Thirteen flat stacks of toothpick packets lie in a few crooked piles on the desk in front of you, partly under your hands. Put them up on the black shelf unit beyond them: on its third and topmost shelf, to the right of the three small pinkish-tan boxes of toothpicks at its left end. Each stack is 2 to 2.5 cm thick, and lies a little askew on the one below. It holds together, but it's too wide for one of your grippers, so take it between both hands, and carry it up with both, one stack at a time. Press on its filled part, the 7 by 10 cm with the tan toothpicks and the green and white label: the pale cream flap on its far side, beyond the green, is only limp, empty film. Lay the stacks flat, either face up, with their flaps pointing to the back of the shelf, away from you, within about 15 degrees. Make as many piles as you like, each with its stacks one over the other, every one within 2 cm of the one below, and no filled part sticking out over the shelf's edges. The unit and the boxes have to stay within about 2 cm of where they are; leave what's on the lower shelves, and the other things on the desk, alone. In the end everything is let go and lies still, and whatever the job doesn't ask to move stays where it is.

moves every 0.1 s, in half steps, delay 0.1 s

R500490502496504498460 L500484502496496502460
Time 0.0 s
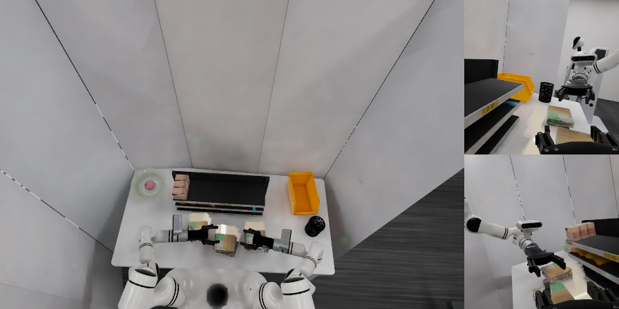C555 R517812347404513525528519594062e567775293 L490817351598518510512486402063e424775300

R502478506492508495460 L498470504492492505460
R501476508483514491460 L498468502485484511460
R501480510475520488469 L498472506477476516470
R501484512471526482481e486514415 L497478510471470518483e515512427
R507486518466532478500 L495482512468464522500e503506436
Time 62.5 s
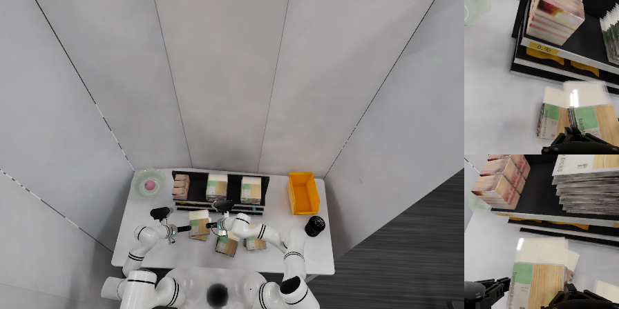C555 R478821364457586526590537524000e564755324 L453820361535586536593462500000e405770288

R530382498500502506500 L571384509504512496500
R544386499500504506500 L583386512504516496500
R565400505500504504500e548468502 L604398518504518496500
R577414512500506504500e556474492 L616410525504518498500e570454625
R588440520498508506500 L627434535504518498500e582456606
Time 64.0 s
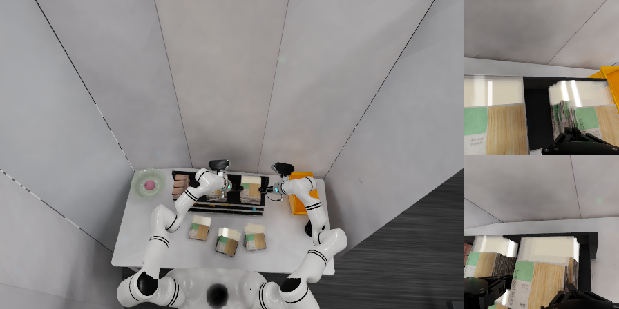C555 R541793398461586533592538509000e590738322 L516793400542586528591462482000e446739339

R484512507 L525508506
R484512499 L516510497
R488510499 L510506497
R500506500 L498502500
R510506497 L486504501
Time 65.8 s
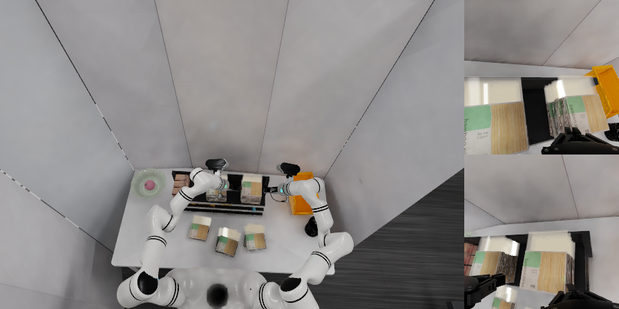C555 R543786391460585533591540507000e594737318 L512786394545585528589460478000e440741339

R462564399492508501500 L452564417498514500500
R454596399490508501500 L448594422498514500500
R453602411492508501500e477590438 L455602429498514500500
R450606418492508503500e465592432 L455608435498510500500
R446608420492508505500 L457608437498510498500
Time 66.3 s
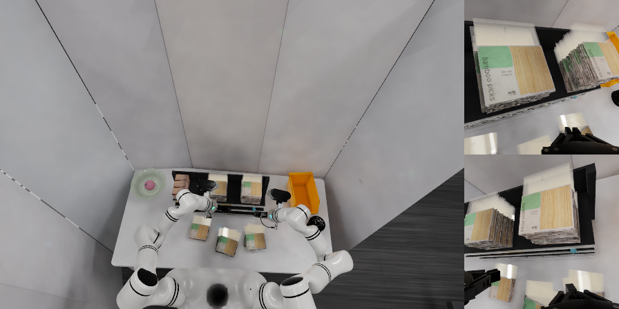C555 R533805367463588531592540497000e595752303 L501805375548585522585461466000e426758326

R446606422494508504500 L455610437498510498500
R446606422494508502500 L453608439498510500500
R446596424494508502500 L455598437498508500500
R444586428496508504500e439550412 L453590437498504498500
R456558443498504504500e453534429 L462562449
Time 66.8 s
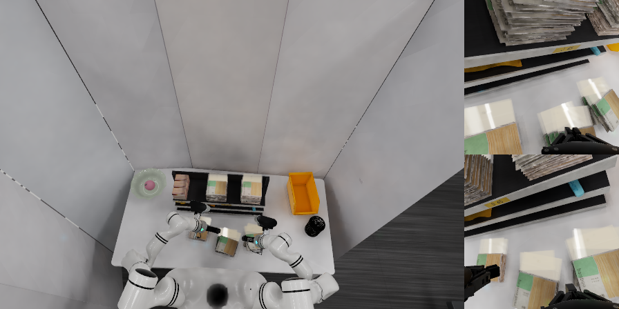C555 R521833347464589529591540490000e585769284 L489832359550585516581461456000e416770305

R465534455 L469538460498500500500
R483512481 L487514481e481496483
R492502495 L496504494e488496499
hold
hold
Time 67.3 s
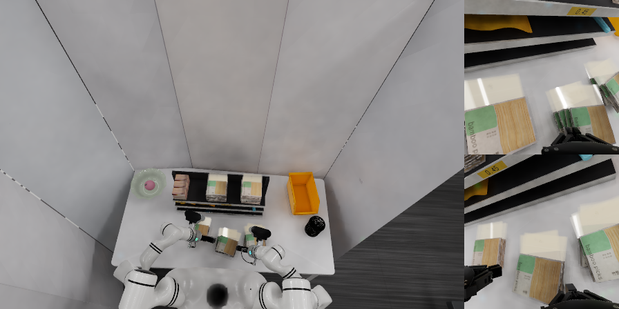C555 R515839339463589528590541489000e579773275 L484839352550585515581460456000e411772296

hold
R498514500 L502514502
R500530500 L500530502
R498536496 L502538496
R496532500 L506534496
R486520503 L514522493
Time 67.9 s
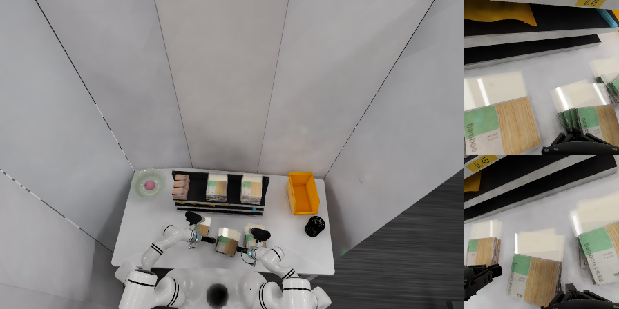C555 R515845340463588528590541488000e578773274 L484844352550585515581461456000e412772296

R482510505 L518512493
R473498508e496502526 L523500490e500498506
R471492508e498500532 L525496488e497496508
R481490507 L520490495
R480488505 L519488493
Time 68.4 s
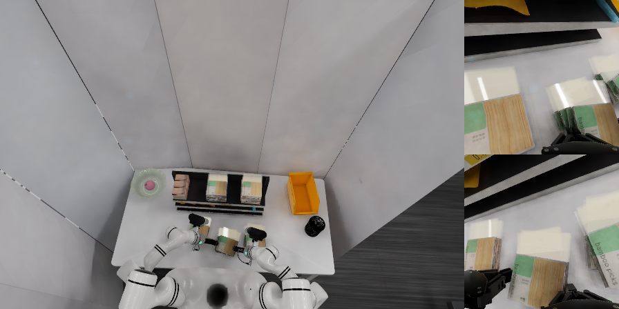C555 R511847341464589528591540487000e577774278 L488846350549586516581461457000e413773296

R480472505500494502500 L517474491500496496500
R481456507500488504500e521488541 L515462489500490496500
R479436516502484506500e528482554 L512444493500488496500e490496499
R481422517502482506500 L512428495498486496500e488494507
R477428518502486506500 L508434497500492496500
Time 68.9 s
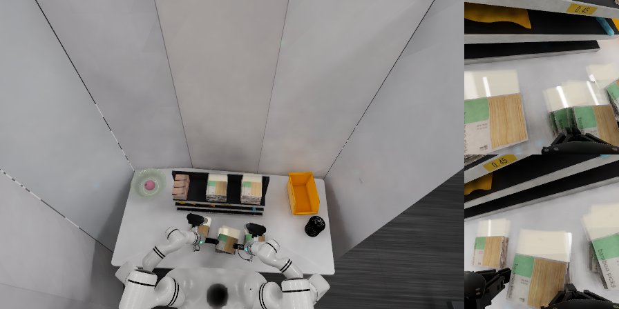C555 R511839342464590524592539493000e580772285 L487837350547586520585462465000e412773295

R477440514502488504500 L510446497502496496500
R479464508502492504500 L512470495
R480482503502496506500 L516488495
R480490499502498506500 L516494493
R480490499502498506500 L518494493
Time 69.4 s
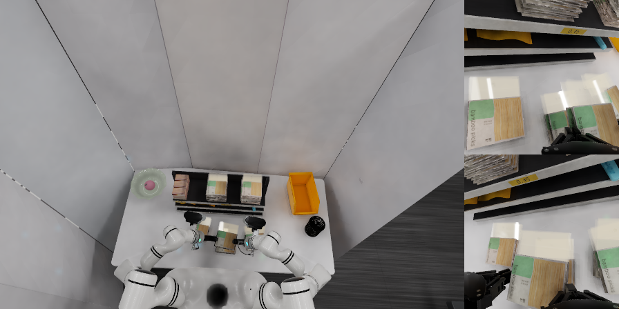C555 R511830345463590523592539498000e581769293 L486830351546586523587462468000e411772296

R480490499502498506500 L518494493
R480490499500498506500 L516494493
R480490499500498506500 L516494495
R480490499500498506500 L516494495
R480490499502498506500 L518494495
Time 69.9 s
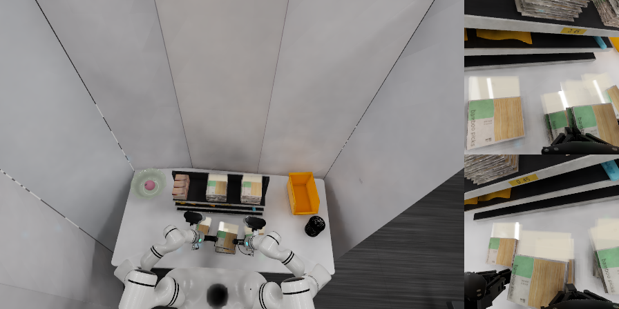C555 R511830345463590523592539498000e581769292 L486830351546586523587462468000e411772296

R480490499502498506500 L518492495
R480490499502498506500 L518492493
R480490499500498506500 L516494493
R480490499500498506500 L516494495
R480490499 L518492495
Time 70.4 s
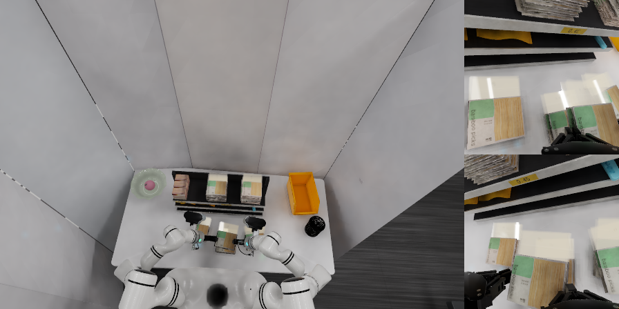C555 R511830344462590523592539498000e581769293 L486830351546586523587462468000e411772297

R482490499 L518492495
R482490501 L518492495
R479464508502494506500 L514468499500498496500
R475440514502490504500 L510442503500494496500
R470404530502488504500 L505408518500492496500
R465382539500486506500 L500386526500492496500
R462372555502488506500e462450605 L497376542502496496500
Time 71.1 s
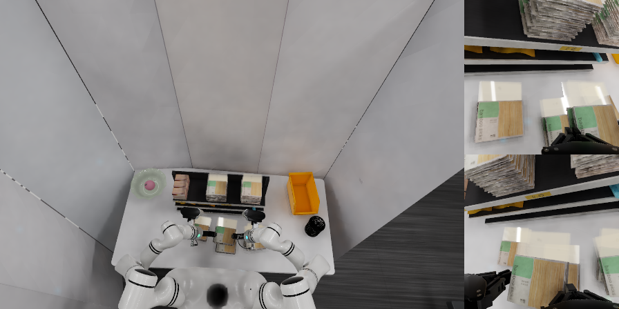C555 R509817349461590521592539502000e580764304 L484816354544586525589462476000e412769304

R458374561502490504500e452440604 L496378550502496496500
R454384576502492504500 L493386569
R454392586502494504500 L492396583502500498500
R456414606504496504500 L492418603e517434569
R455436620504498504500 L493440617e522438556
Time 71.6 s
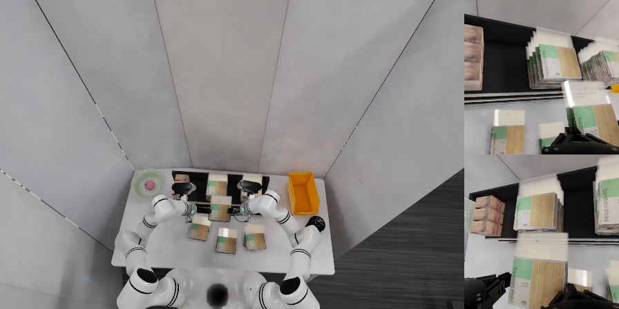C555 R503790370461590519592539505000e570747327 L478789373542586528590462481000e413754325

R457472626 L497480621
R461498627502502506500 L501504624502500496500
R467514599502504506500e435458521 L505518598
R469516572502502506500e439466513 L510522573
R472518534 L513522535
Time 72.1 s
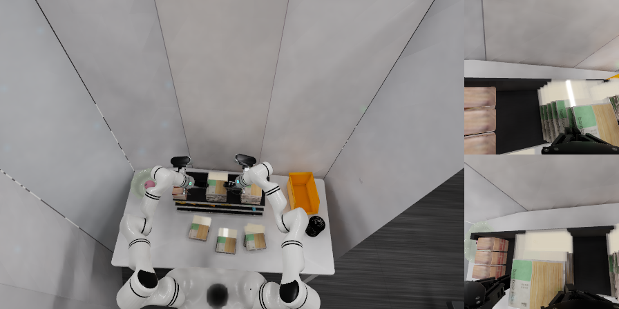C555 R499790399461590521592539503000e557732337 L474789402542586529590462481000e418742335

R477512510 L517516507
R484510499 L514514497
R488506499 L510512497
R500504498 L498508498
R512504497 L486508499
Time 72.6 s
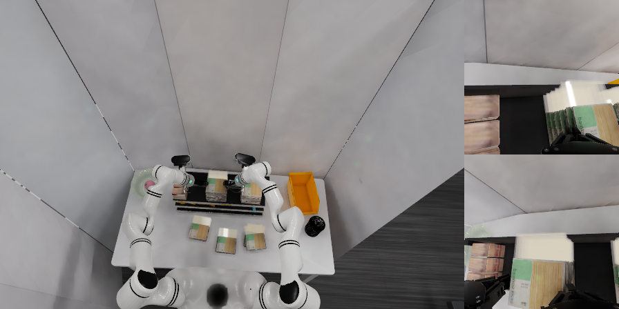C555 R499794402460589521591540503000e553732337 L473793405543586529590462480000e419742336

R520494499 L480498501
R526484500 L474488502
R514486501 L484490499
R506496502 L492498499
hold
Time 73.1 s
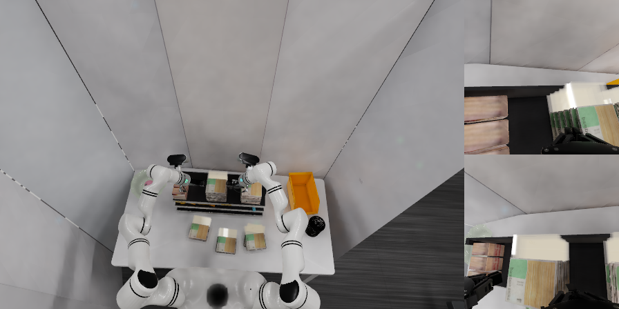C555 R502793402459589521591542503000e557732337 L470792405544585529590460480000e417741335

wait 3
R501478486 L501480486
R504456474 L502458474
R519458456504496500500 L517458453500498500500
R536468441504496498500 L529468434500496500500
R559516433504494498500 L550514424498496500500
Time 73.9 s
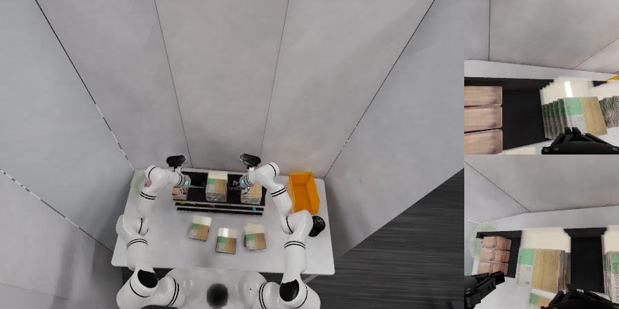C555 R504785395458588522591542506000e563735334 L472784398544585529590460482000e416743334

R571554434506492500500 L564556423498494500500
R581588436504494500500 L572584422496494500500
R574596442504494500500 L573592432498494500500
R572602446504496500500 L576596438498494498500
R571602451504496502500e531572403 L576596438498494498500
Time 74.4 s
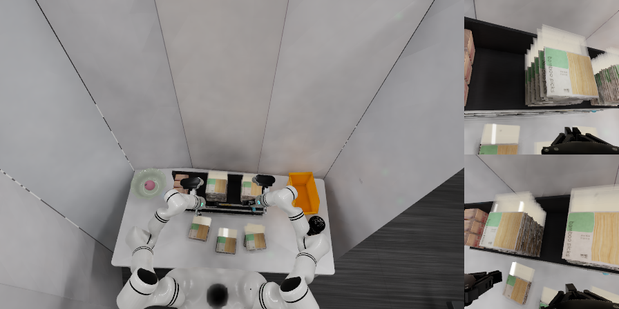C555 R521800379457587524590540516000e579753318 L488801380541586531591461489000e421758325

R570602449502496502500e521562402 L576594440498494498500
R566600449502498502500 L576594440498494496500
R568596445502498502500 L576592438498494496500
R570596441502498502500 L575590434498494498500e531528458
R567582437 L575576432e528516470
